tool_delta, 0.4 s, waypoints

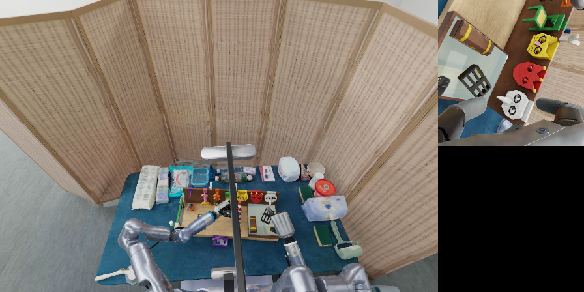R 242 1008 469, -33 67 67, -37 -74 56, 59, tips -15 89 130, -23 142 135, -28 81 85, -45 82 78, -63 85 73. L 85 988 475, 97 -6 -24, 25 29 93, 12, tips -6 95 112, 14 114 144, 16 84 79, 34 90 74, 51 88 66. Camera 1252, -2 73 69, 100 2 0

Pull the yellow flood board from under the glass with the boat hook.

R551503520492484469484t501504496i500495500m500500500 L500500500500500500488t500500500i500499500
